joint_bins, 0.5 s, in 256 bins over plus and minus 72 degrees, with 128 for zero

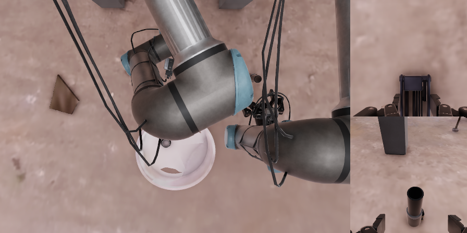R joints -91 -19 98 -124 -95 -4, -363 -332 115, 71 6 -71, 8 -100 0, 88. L joints 298 -7 119 -201 -90 -51, -273 -64 41, 0 0 -100, 98 -18 0, 46. Camera -247 -4 1282, -18 -1 -98, 1 -100 1

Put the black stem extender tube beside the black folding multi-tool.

128 128 128 128 128 128 254 128 128 128 128 128 128 16
